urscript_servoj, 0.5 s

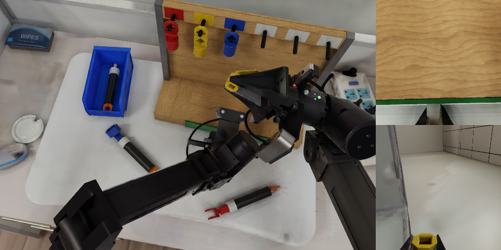R joints 17 108 91 69 -68 -39, 386 -19 397, -5 96 29, 7 -29 95, 19. L joints -45 127 97 -20 -32 -32, 456 -31 22, 71 -1 -70, -2 -100 -1, 10. Camera 120 1 817, 40 8 -91, 19 -98 0
servoj([0.2967, 1.8917, 1.5932, 1.2093, -1.1947, -0.6815]) # right
rq_move(200) # right
servoj([-0.7805, 2.2181, 1.6947, -0.3572, -0.5595, -0.5581]) # left
rq_move(225) # left

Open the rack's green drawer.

rq_move(255) # right
servoj([-0.8740, 2.0845, 1.4689, -0.3059, -0.6371, -0.6414]) # left
rq_move(255) # left
